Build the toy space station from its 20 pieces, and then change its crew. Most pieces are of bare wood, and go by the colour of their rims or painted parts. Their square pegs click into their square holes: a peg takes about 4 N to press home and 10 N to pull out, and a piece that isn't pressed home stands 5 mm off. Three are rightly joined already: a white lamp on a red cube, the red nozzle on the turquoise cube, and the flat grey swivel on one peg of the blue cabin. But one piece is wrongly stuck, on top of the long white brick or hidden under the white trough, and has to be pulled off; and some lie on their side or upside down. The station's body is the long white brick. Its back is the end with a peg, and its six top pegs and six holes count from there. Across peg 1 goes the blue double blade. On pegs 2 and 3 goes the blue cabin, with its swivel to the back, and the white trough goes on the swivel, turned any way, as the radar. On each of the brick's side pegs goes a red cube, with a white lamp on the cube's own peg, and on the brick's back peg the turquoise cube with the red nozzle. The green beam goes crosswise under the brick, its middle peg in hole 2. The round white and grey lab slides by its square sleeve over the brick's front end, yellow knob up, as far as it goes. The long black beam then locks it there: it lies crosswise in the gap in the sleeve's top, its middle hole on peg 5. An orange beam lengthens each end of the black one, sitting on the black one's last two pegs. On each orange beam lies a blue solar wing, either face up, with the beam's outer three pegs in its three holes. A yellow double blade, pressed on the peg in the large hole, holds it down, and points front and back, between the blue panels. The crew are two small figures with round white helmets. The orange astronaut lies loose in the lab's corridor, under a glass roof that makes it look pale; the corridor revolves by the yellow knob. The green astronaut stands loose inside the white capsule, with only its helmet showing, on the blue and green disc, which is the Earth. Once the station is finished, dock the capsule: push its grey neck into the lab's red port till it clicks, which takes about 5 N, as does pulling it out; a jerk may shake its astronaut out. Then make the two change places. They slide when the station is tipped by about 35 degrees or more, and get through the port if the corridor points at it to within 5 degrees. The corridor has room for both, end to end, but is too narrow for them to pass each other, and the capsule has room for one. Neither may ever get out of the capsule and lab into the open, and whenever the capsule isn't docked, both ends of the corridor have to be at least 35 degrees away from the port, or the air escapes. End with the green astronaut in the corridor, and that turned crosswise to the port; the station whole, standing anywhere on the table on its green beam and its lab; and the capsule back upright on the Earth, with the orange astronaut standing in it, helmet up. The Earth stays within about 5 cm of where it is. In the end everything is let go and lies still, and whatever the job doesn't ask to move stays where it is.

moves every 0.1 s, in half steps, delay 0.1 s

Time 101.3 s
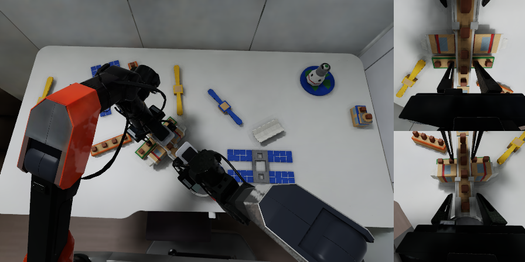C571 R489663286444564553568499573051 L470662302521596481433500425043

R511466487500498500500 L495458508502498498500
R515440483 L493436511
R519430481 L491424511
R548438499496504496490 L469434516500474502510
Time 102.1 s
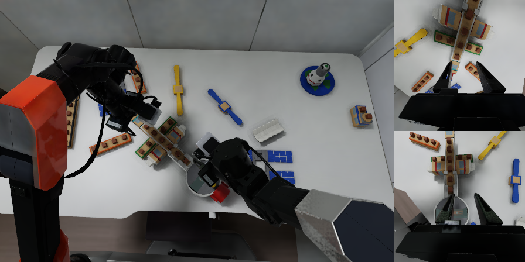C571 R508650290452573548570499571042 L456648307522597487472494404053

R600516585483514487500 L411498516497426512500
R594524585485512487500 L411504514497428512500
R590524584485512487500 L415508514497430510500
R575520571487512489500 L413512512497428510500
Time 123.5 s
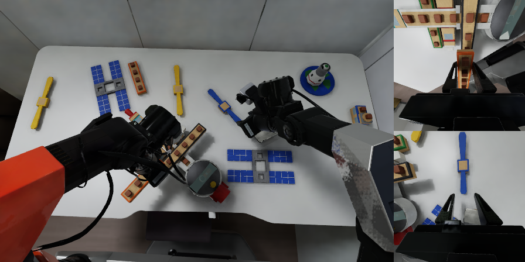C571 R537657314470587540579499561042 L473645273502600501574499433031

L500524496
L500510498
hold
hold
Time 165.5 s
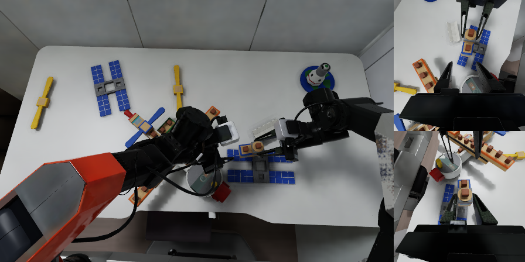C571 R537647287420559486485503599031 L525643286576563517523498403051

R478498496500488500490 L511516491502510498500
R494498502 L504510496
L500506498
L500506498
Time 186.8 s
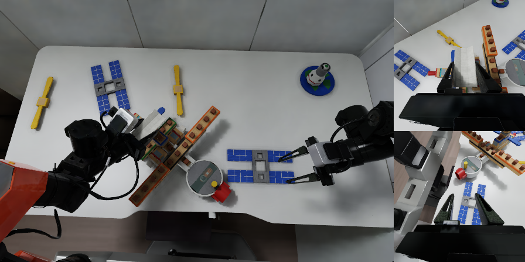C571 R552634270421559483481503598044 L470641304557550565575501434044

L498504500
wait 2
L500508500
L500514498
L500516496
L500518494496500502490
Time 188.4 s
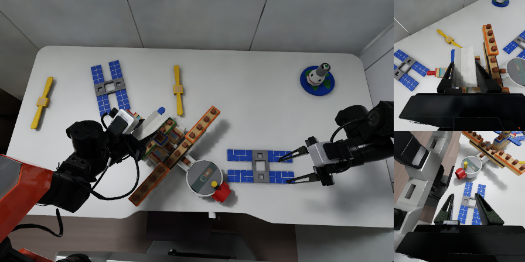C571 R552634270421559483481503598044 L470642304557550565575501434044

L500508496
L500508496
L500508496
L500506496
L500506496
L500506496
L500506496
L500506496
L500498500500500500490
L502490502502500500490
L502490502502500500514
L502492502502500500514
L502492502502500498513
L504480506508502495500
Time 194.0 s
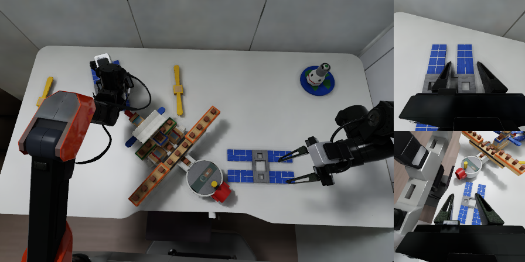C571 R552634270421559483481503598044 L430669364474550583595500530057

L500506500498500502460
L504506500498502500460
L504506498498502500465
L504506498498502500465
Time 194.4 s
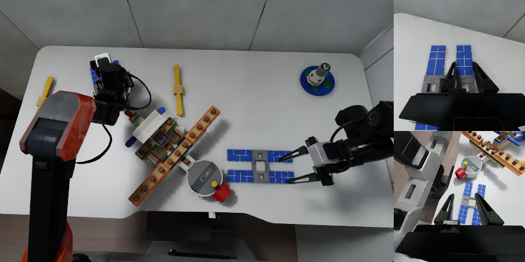C571 R552634270421559483481503598044 L430669365474549583595500530036

L502504500500502500465
L502504500
hold
hold
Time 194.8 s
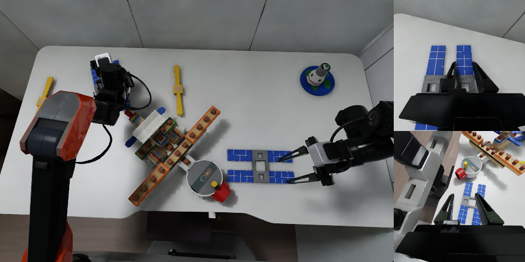C571 R552634270421559483481503598044 L430669365474549583596500530036

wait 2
L500490500
L500480500
L500464500502500500490
L498446504
L500446504
L501440508506498500490
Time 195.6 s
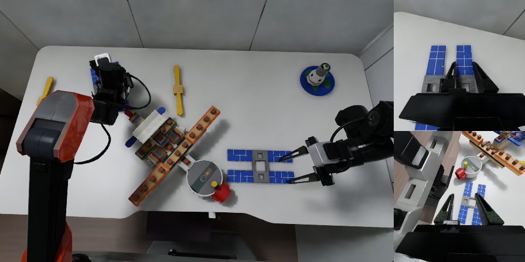C571 R552634270421559483481503598044 L430667363475552581596501529036

L499452508506498500490
L499464510506498500490
L499474508506498500490
L500478506506500500490
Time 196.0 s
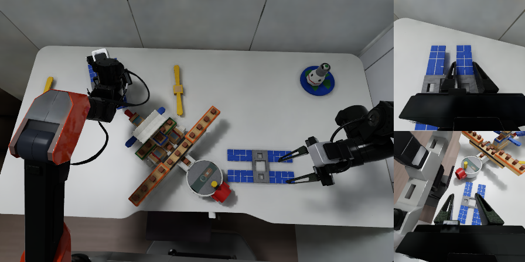C571 R552634270421559483481503598044 L430664364474552582596501529036

L500478506
L498478506506498500490
L500480506
L500488504
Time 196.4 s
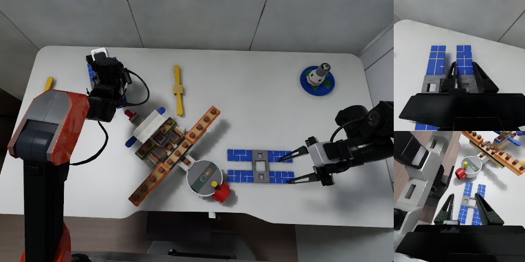C571 R552634270421559483481503598044 L430662364474551582595501530036

L500494502
hold
hold
hold
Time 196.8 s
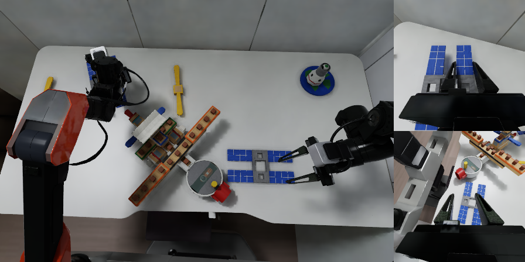C571 R552634270421559483481503598044 L430662364474550583595500530036

hold
L504480496
L509458489500496500490
L514424475500490500490
L521402464502488500490
L528390448504488500490
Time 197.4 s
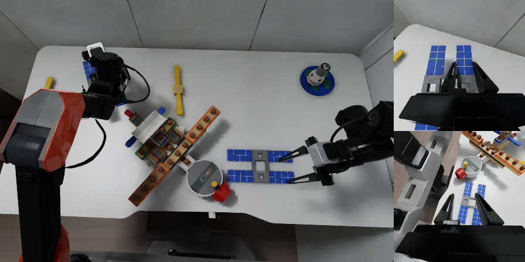C571 R552634270421559483481503598044 L431649359467550580592501538036

L531386434504488500490
L538398413502486500490
L543406403502486500490
L552424388500488500490
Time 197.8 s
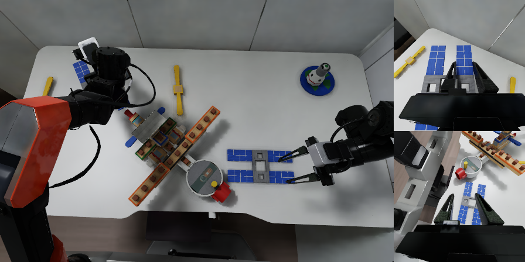C571 R552634270421559483481503598044 L436634345458549576588500548036

L553436378502486500490
L557454372500488502490
L557468370498488502490
L557486368498488502490
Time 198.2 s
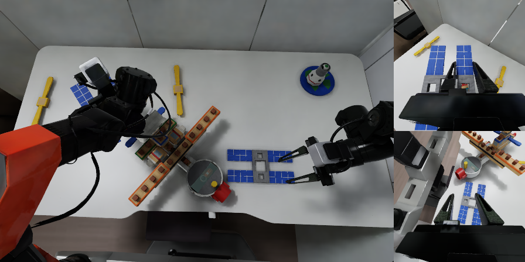C571 R552634270421559483481503598044 L445625320448549570580499560036

L557500370498490502490
L559518371496490504490
L557532374494490506490
L554554386491492509490
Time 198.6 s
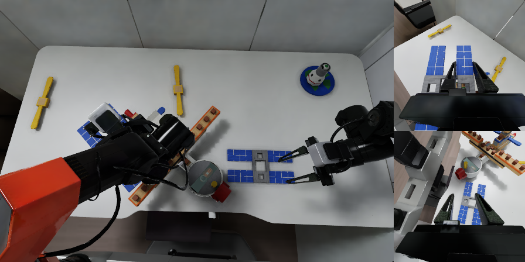C571 R552634270421559483481503598044 L454625295441549564570492571035

L550572394489492511490
L537576423491494511490
L526576444491496513490
L508562471495496508490
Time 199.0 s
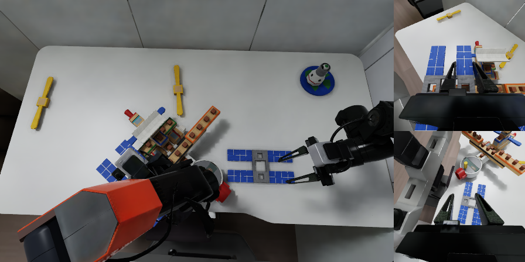C571 R552634270421559483481503598044 L462638279436550559565495576035

L499548490495500508490
L496528498496500506490
L494512498
L496504498
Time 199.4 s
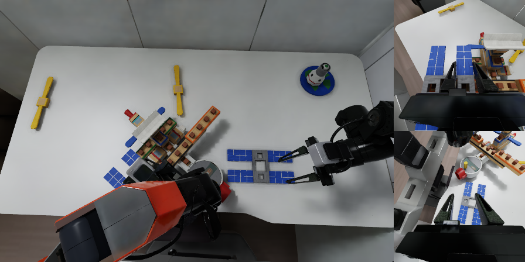C571 R552634270421559483481503598044 L462644278435549558565499576035

L496502500
hold
L496502500
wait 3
L498508500
L496514500496502502490
L498514500
L498512498
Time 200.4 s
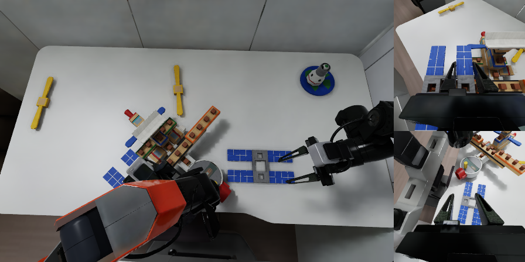C571 R552634270421559483481503598044 L461646278434549557566501575035

L502510498
L504508496
L504506498
L504506502
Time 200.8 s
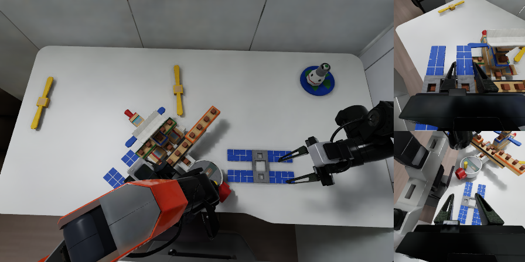C571 R552634270421559483481503598044 L461647278434549557566502575035

L502510502
L500516500
L498516500
L498510500
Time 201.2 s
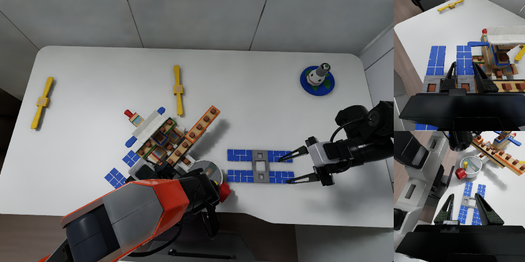C571 R552634270421559483481503598044 L462649278434549557566501575035

L498504500
hold
hold
L500502498500500500515
L500502498500500500515
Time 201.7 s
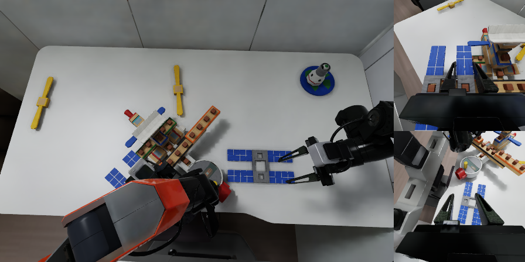C571 R552634270421559483481503598044 L461649278434549557566501575036

L500502500500500500513
hold
hold
hold
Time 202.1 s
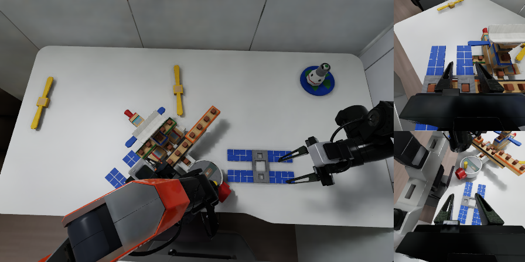C571 R552634270421559483481503598044 L461649278434549557566501575049

hold
L512480493
L523460484
L534442477
L538434473
L541422517498516496488
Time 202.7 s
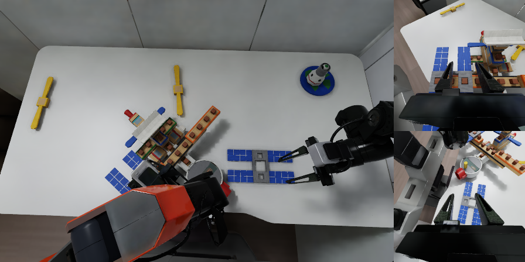C571 R552634270421559483481503598044 L465641274433548556565503576049

L545412561493526492488
L538424608495526484492
L534444632497526482500
L527470646497524484500
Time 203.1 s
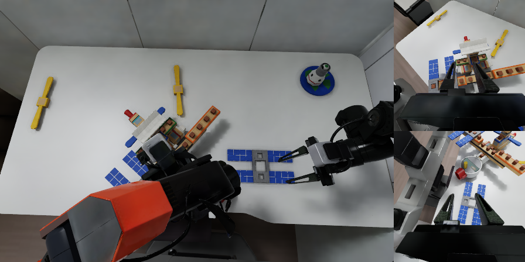C571 R552634270421559483481503598045 L475629291448555566582508557037

L523488649497524486500
L519514647495524486500
L514532643493524488500
L512552634491524491500
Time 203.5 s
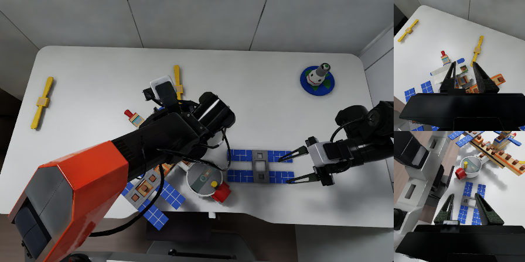C571 R552634270421559483481503598045 L481629320468562572592504538037

L511566626491524493500
L508584612490524495500
L507598602490524497500
L504602576490520499500
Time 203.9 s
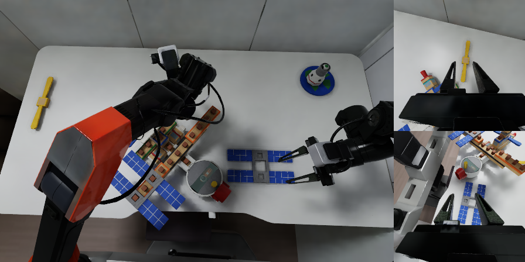C571 R552634270421559483481503598045 L484641342486567573598501518037

L502598554492516499500
L502578532494512498500
L501556520496510498500
L501530508496506500500
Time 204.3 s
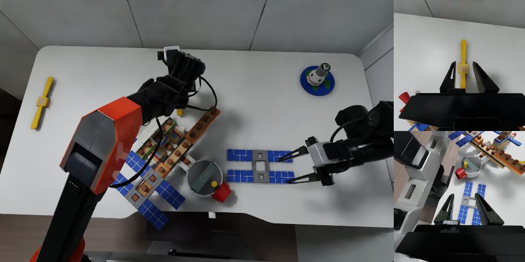C571 R552634270421559483481503598045 L485657350494571571600501508037

L498512502
hold
hold
L500496500
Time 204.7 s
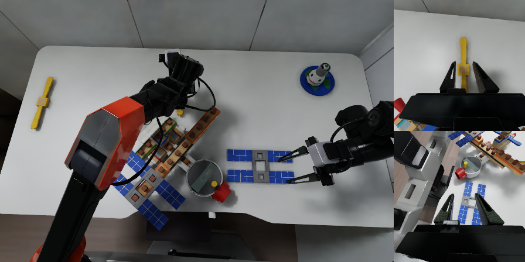C571 R552634270421559483481503598045 L485659350494571570600501508037

L500496500
hold
L500512506
L499526512
L497540518
L495554518
L497552516
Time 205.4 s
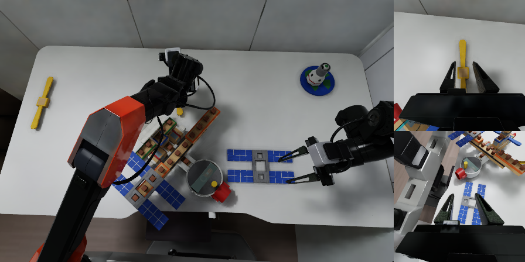C571 R552634270421559483481503598045 L485662353494571571600500508037

L497544514
L497532512
L497524508
L498516506
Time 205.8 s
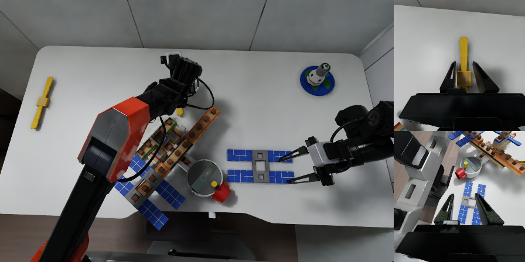C571 R552634270421559483481503598045 L485668355494571570600501508037

L500512504
L500508502502500500463
L500506502502500500463
L498504500500500500478
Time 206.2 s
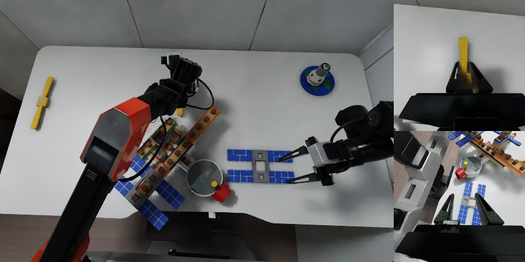C571 R552634270421559483481503598045 L485669356494570571600500508014

L498502500500500500487
L498502500500500500487
L498502500500500500487
hold
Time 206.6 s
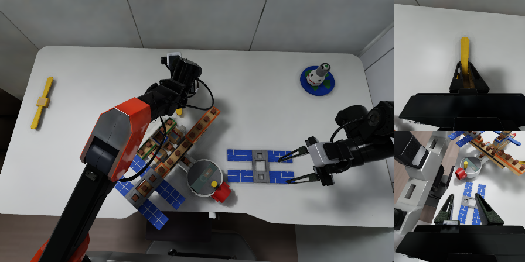C571 R552634270421559483481503598045 L485669356495570571600500508014

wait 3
L500490500
L502480500
L502464502
L504452504504500500490
L506450504
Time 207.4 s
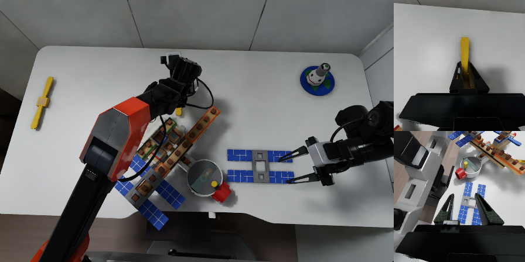C571 R552634270421559483481503598045 L484666356494571570600501508014

L506452504
L506468502
L506482502
L504492500
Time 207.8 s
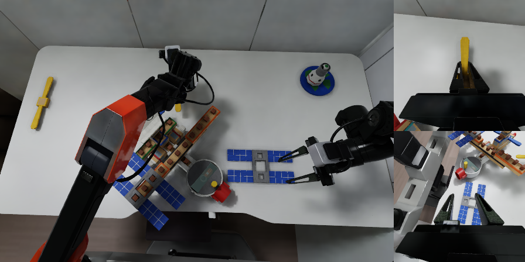C571 R552634270421559483481503598045 L485662356494570571600501508014

L504494498
L504494500
L506492500
L504494500
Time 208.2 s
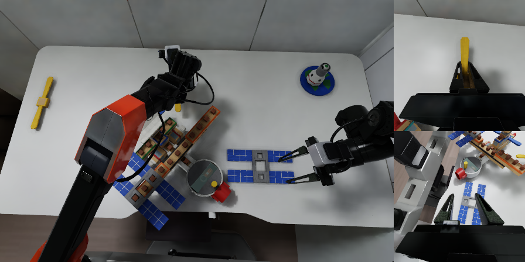C571 R552634270421559483481503598045 L484662356494570571600501508014

L504496500
L502496500
hold
hold
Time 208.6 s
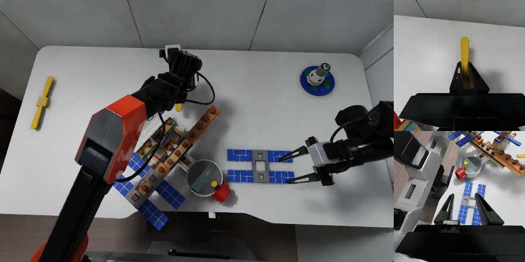C571 R552634270421559483481503598045 L485661356494570571600500508014

L500480494500496500490
L497460490500494500490
L496424478502488498490
L492402469504482498490
L490388451504478498490
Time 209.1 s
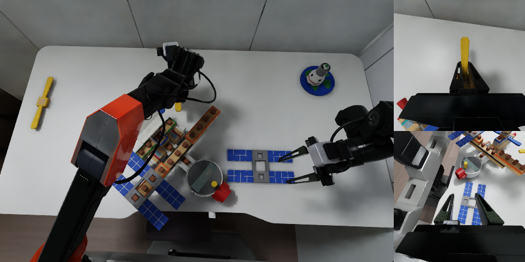C571 R552634270421559483481503598045 L483652351487571569599502516014

L487384437504478498490
L482396419502478500490
L475406406502478500490
L472424390502478500490
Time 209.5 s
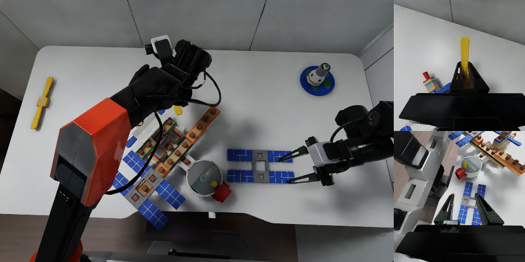C571 R552634270421559483481503598045 L479634337475570567594502534014

L467434378502476498490
L464450368500476498490
L464460366500478500490
L462480364500478502490
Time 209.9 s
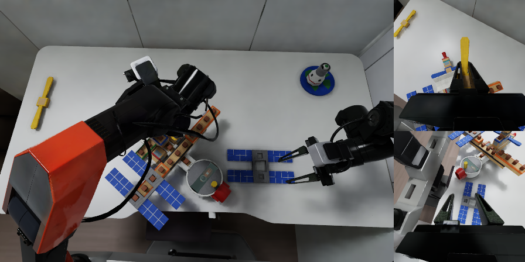C571 R552634270421559483481503598045 L471625313463570561586500552014

L462494364500478502490
L462514366498478502490
L463528370498478502490
L465546382496480504490
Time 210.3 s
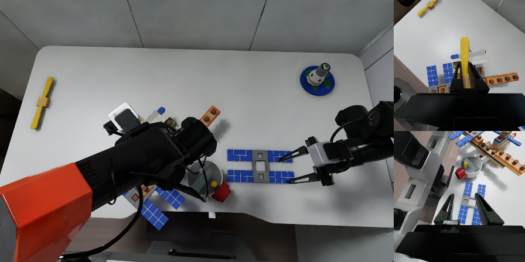C571 R552634270421559483481503598045 L464627287452570554574499567014

L468558392496482504490
L476564422496484504490
L482566445496488504490
L492556475498494502490
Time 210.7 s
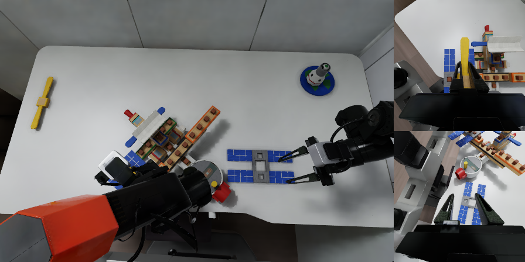C571 R552634270421559483481503598045 L459638271446570547565498576014

L495546490
L498526498
L498512498
L498506498
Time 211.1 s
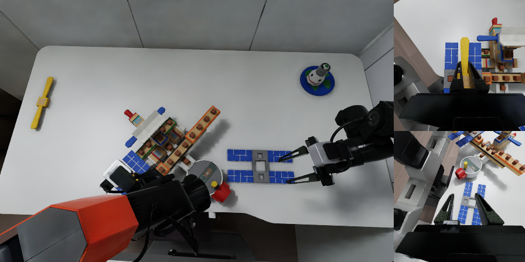C571 R552634270421559483481503598045 L459643270445570547565500576014

L498504500
L498504500
hold
L500512500498498502490
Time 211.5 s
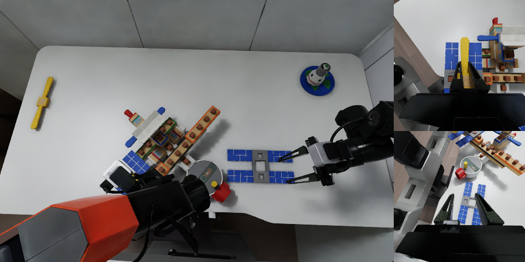C571 R552634270421559483481503598045 L459643270445570547565500576014

L500518498
L498516498496498502490
L498512498
L498508500
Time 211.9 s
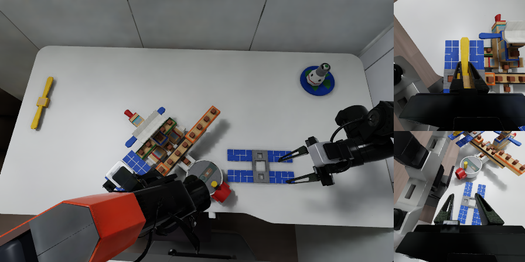C571 R552634270421559483481503598045 L459646270444570545564502577014

L500508498
L500506496
L502506498
L504506498
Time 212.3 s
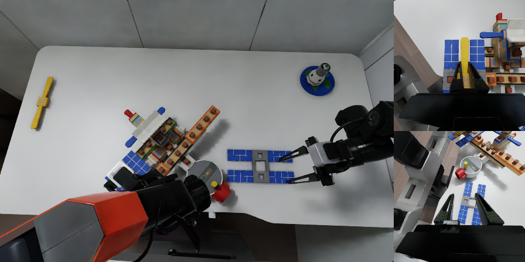C571 R552634270421559483481503598045 L459647269444570545564502577014

L500508500
L496508502
L498506502
hold
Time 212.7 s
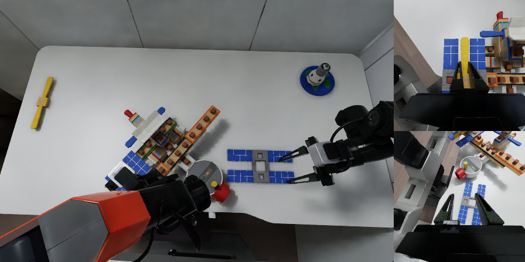C571 R552634270421559483481503598045 L459648270444570545564502577014

hold
hold
L498502500500500500514
L500502500500500500512
